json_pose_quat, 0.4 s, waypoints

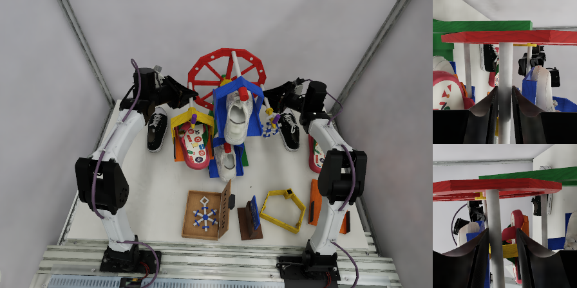R 554 -143 278, 59 80 -11, -4 -11 -99, 32. L 511 123 312, 69 -65 -32, 8 -37 93, 14. Camera -127 33 931, 57 0 -82, 3 -100 3
{"right": {"position": [0.554, -0.143, 0.278], "rotation": [0.629, -0.713, 0.220, -0.218], "gripper": 0.032}, "left": {"position": [0.511, 0.123, 0.312], "rotation": [0.507, 0.775, 0.240, 0.291], "gripper": 0.014}}

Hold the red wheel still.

{"right": {"position": [0.538, -0.168, 0.288], "rotation": [0.636, -0.706, 0.209, -0.231], "gripper": 0.035}, "left": {"position": [0.509, 0.122, 0.310], "rotation": [0.507, 0.777, 0.239, 0.286], "gripper": 0.000}}
